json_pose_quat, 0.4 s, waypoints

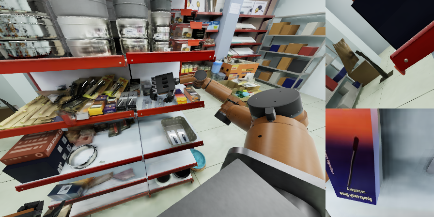R 719 -354 25, 33 -28 -90, -84 -53 -15, 51, tips -94 -72 150, -109 -130 148, -79 -143 151, -37 -90 42, -19 -109 35. L 576 519 -345, 86 33 -38, 31 -94 -10, 151, tips -95 46 167, -183 208 114, -159 232 111, -37 91 42, -19 109 34. Base. Head -29 34. Camera 82 -26 426, 73 -39 -56, -48 -88 0
{"right": {"position": [0.719, -0.354, 0.025], "rotation": [0.038, 0.846, -0.486, 0.218], "gripper": 0.051, "thumb": [-0.094, -0.072, 0.150], "index": [-0.109, -0.130, 0.148], "middle": [-0.079, -0.143, 0.151], "ring": [-0.037, -0.090, 0.042], "little": [-0.019, -0.109, 0.035]}, "left": {"position": [0.576, 0.519, -0.345], "rotation": [0.130, -0.824, -0.105, -0.542], "gripper": 0.151, "thumb": [-0.095, 0.046, 0.167], "index": [-0.183, 0.208, 0.114], "middle": [-0.159, 0.232, 0.111], "ring": [-0.037, 0.091, 0.042], "little": [-0.019, 0.109, 0.034]}, "base": [0.000, 0.000, 0.000], "head": [-0.498, 0.601]}

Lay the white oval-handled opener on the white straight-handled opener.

{"right": {"position": [0.719, -0.353, 0.037], "rotation": [0.038, 0.846, -0.485, 0.219], "gripper": 0.050, "thumb": [-0.094, -0.073, 0.150], "index": [-0.110, -0.130, 0.148], "middle": [-0.080, -0.143, 0.151], "ring": [-0.037, -0.091, 0.042]}, "left": {"position": [0.575, 0.520, -0.345], "index": [-0.183, 0.207, 0.115], "middle": [-0.159, 0.231, 0.111]}, "head": [-0.496, 0.599]}
